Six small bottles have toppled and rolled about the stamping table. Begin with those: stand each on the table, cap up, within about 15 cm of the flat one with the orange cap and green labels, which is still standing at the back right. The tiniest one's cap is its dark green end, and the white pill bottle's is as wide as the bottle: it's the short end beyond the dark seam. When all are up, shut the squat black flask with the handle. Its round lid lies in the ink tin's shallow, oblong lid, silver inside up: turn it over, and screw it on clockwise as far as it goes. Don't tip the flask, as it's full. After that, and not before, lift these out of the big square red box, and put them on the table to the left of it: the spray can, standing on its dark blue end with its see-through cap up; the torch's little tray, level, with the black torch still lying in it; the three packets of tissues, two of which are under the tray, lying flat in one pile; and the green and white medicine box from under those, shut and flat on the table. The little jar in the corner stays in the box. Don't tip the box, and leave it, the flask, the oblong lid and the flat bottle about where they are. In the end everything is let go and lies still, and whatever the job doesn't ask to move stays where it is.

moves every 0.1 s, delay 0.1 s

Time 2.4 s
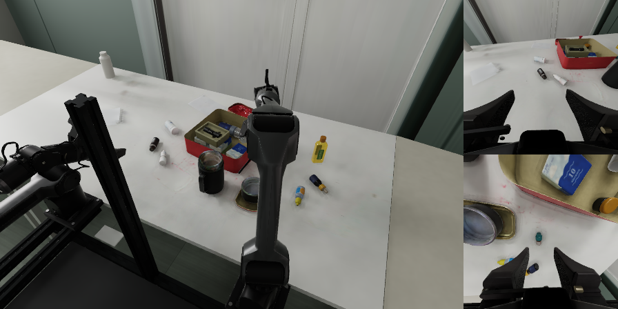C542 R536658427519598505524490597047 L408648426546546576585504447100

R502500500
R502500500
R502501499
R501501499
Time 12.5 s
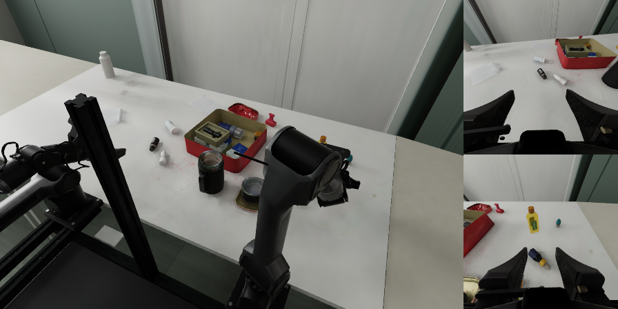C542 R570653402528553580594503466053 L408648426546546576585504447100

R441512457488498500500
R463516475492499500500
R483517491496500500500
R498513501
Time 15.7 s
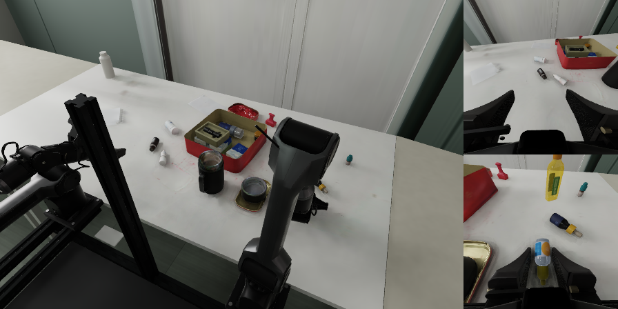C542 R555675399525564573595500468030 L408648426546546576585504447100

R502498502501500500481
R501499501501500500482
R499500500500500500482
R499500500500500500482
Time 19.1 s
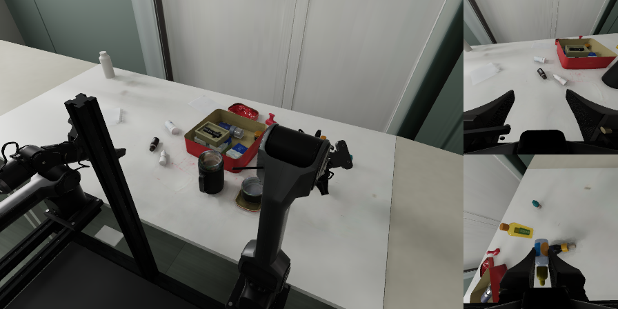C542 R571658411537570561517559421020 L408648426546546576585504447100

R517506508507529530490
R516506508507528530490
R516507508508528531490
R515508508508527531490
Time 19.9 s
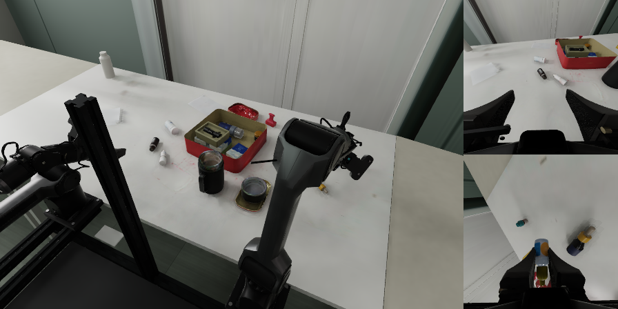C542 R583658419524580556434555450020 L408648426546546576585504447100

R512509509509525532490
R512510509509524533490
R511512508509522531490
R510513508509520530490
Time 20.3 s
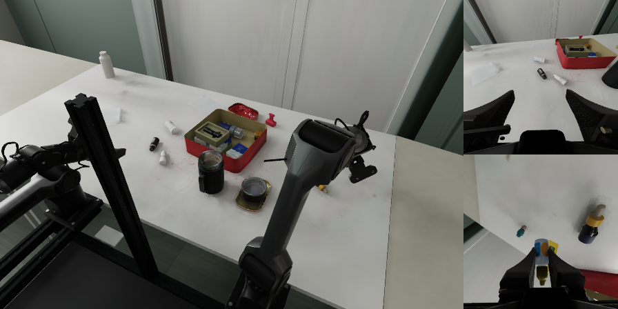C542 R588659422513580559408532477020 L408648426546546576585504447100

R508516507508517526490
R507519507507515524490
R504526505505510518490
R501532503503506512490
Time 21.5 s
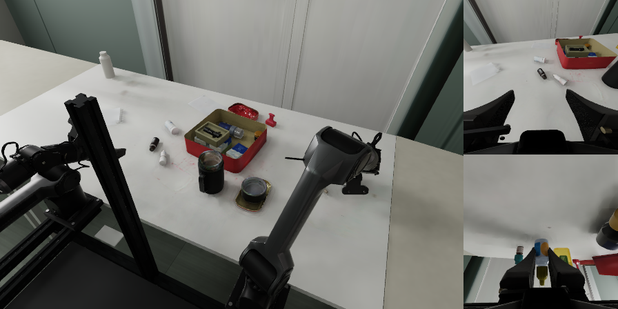C542 R592672426502575566400502501023 L408648426546546576585504447100

R500506496498501502522
R500506496499501502505
R500505496
R500504497
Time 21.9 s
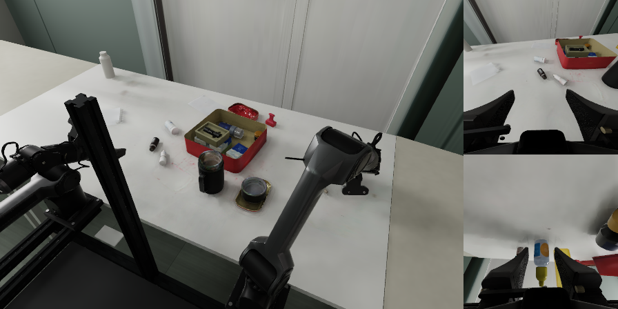C542 R592672425502575566400502501049 L408648426546546576585504447100

R499504498
R498504499
R498504499
R498504499
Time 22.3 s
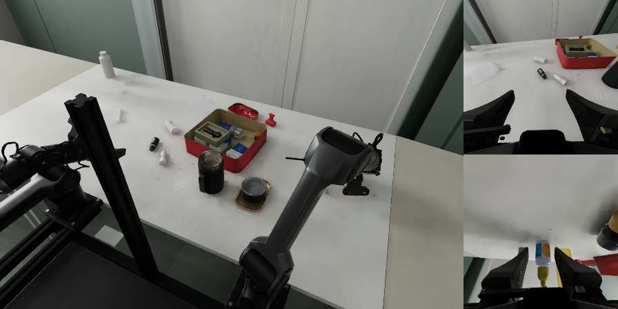C542 R592673425502575566400501502049 L408648426546546576585504447100

R498503499
R498502499
hold
hold
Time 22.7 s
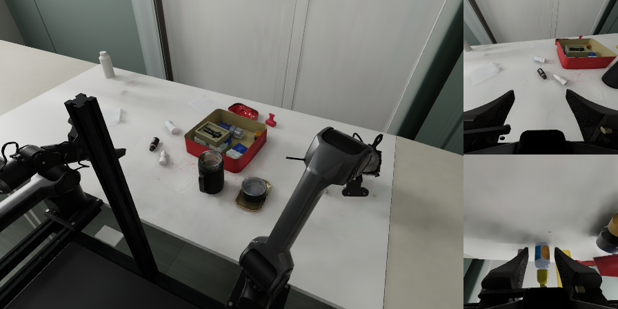C542 R592673425502575566400501502049 L408648426546546576585504447100

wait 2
R500488500
R500476499
R498457493499497499500
R498440487499494496500
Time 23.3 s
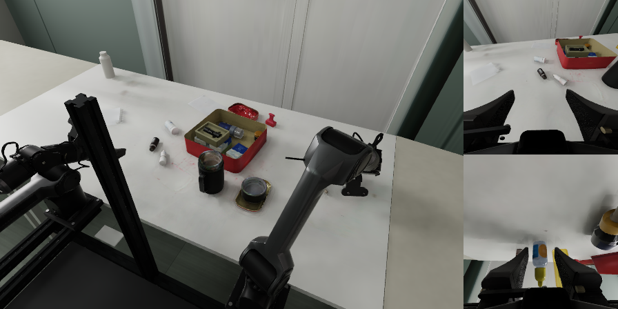C542 R591671424500576565400499501049 L408648426546546576585504447100

R487444473498484495500
R475455461496476495500
R466475458495471497500
R461490460495470498500
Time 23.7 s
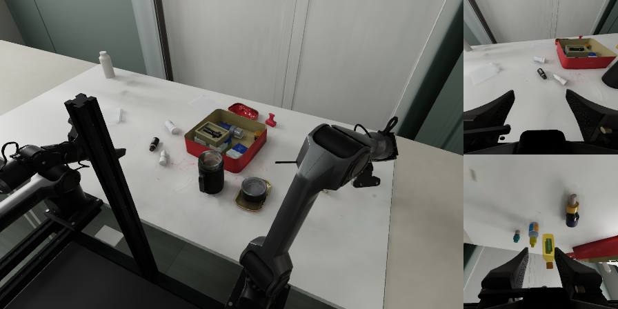C542 R586655416491577563401501483049 L408648426546546576585504447100

R464504470496474499500
R469511479497478499500
R482514491499487499500
R491514499500493498500
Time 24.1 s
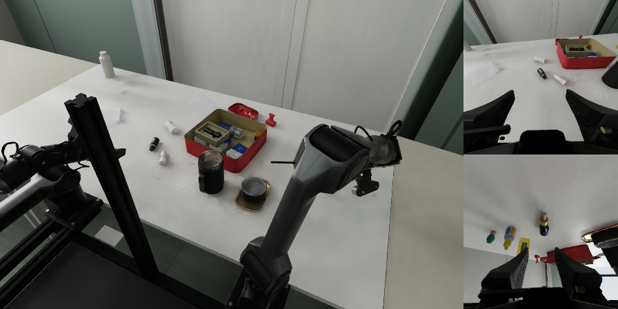C542 R575656406474579555410499457049 L408648426546546576585504447100

R497510502500497498500
R500506503
R501502503
R501501503
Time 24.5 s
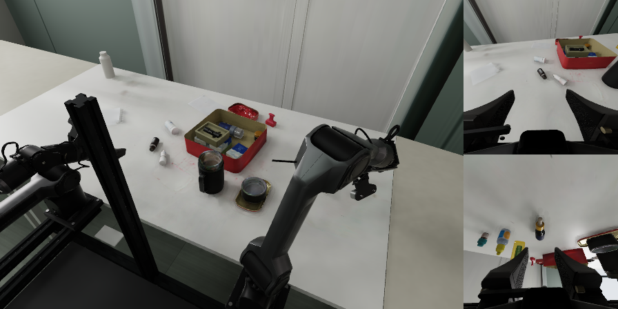C542 R573659405471580553412499453049 L408648426546546576585504447100

R501501503
R501500503
hold
hold
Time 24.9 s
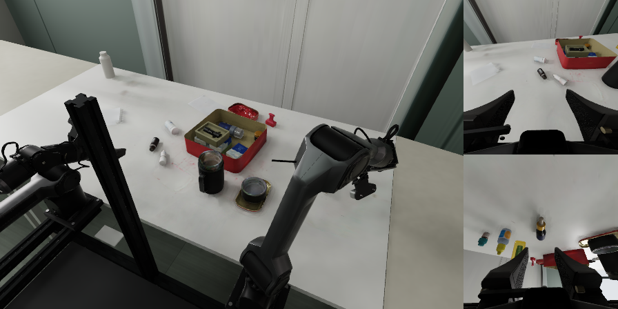C542 R574659406472580553411501453049 L408648426546546576585504447100

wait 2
R498511504
R496523509
R494532511
R493534512499499501500
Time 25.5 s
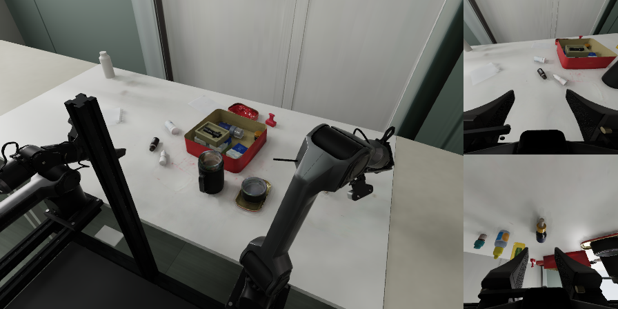C542 R573663408473580553411501454049 L408648426546546576585504447100

R494529510
R495523508
R497516506
R498512504
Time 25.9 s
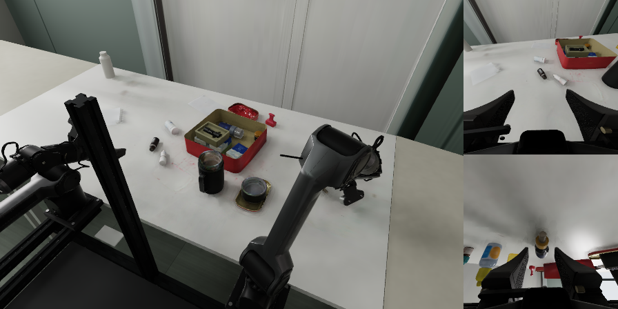C542 R571673411472580553412499453049 L408648426546546576585504447100

R498507502
R498504500
R499502499
hold
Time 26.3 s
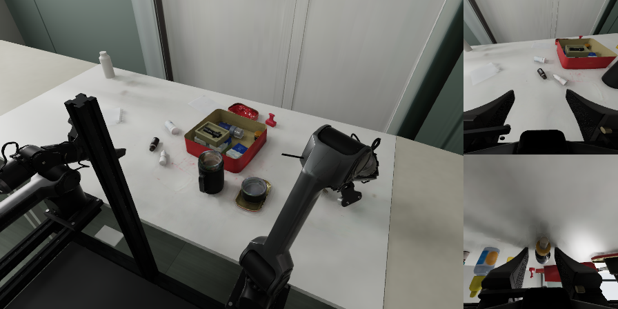C542 R571675412472580553412500453049 L408648426546546576585504447100

R499501499500500500460
R499501499500500500460
R499500499500500500466
R499500499500500500477
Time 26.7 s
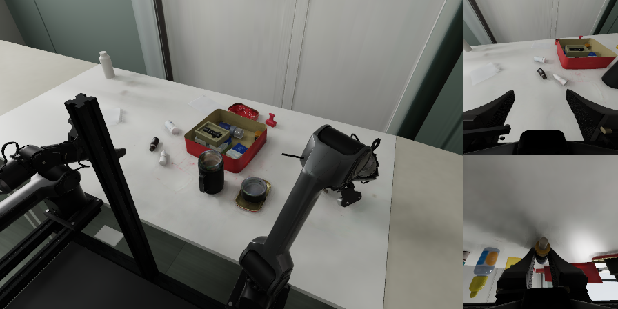C542 R571675412472580553411500453024 L408648426546546576585504447100

R499500499500500500477
R499500499500500500477
R499493499
R499486499
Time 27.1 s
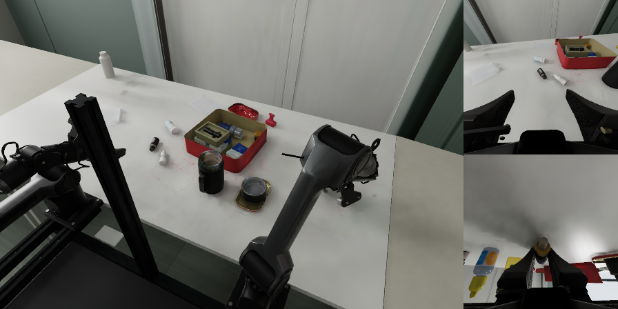C542 R571675412472580553411500454024 L408648426546546576585504447100

R500479499
R500472500
R500472501
R501473502
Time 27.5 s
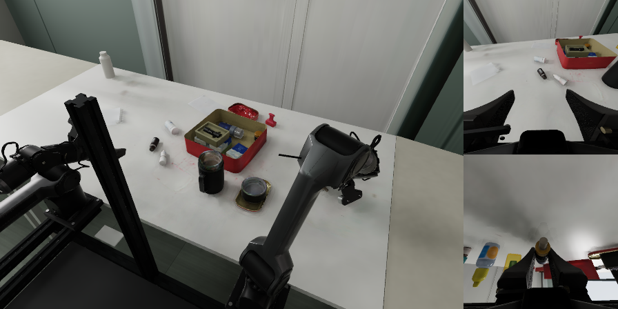C542 R570671411472581552411499454024 L408648426546546576585504447100

R502480503
R502486503
R503489503
R502490503
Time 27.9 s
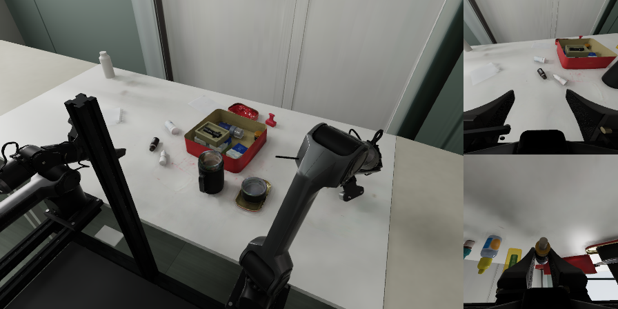C542 R570668411472581552411499454024 L408648426546546576585504447100

R502490503
R502490503
R502492502
R501495501
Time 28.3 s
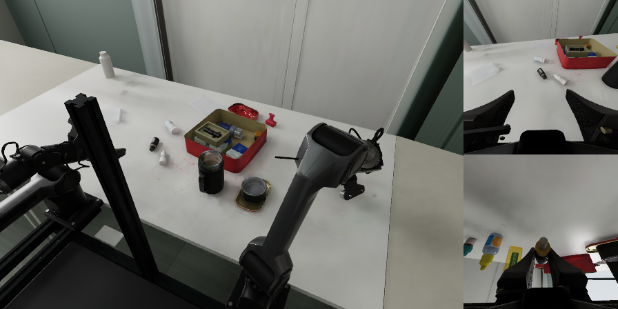C542 R570666412472580553411500453024 L408648426546546576585504447100

R501498500
hold
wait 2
R497499505498496496490
R494498509496491492490
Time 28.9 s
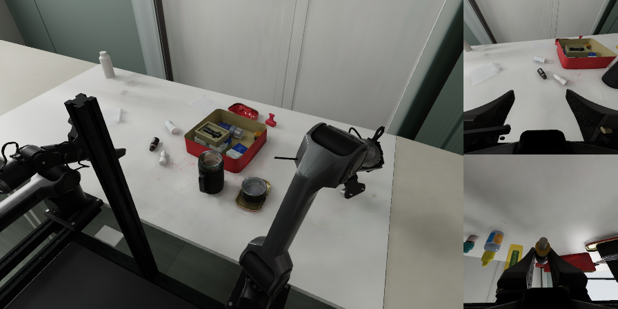C542 R570666412472580553412500453024 L408648426546546576585504447100

R488497517493485485490
R485496522491480481490
R484496526490478476490
R485496528489477473490
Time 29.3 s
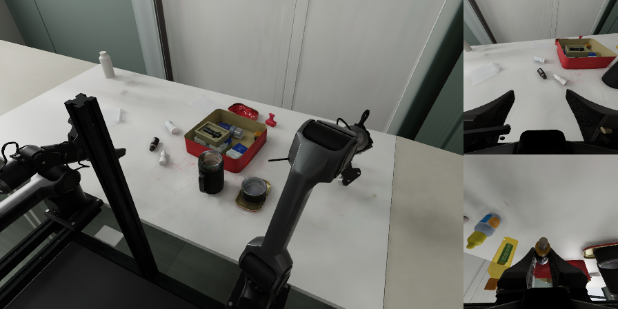C542 R566664418477588541423509437024 L408648426546546576585504447100

R485498529489477471490
R486499530488477470490
R489500531488477470490
R491501531488478469490
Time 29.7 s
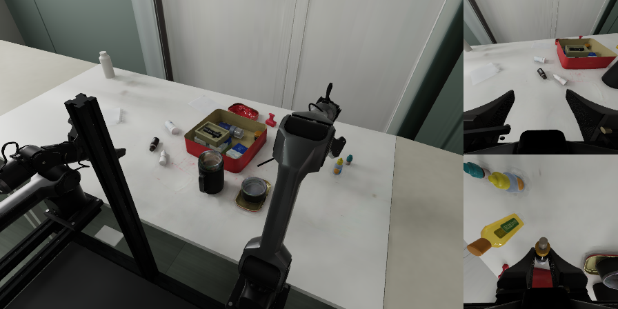C542 R560660429498596527449522417024 L408648426546546576585504447100

R496501532489479468490
R500501533490480467490
R507501535490481466490
R512500536490481465490
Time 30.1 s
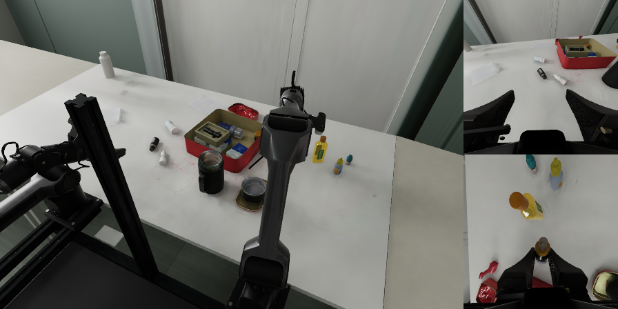C542 R557659441527595519480525405024 L408648426546546576585504447100

R519501537490482465490
R523502537489483465490
R525504535490484467490
R525505532490485468490
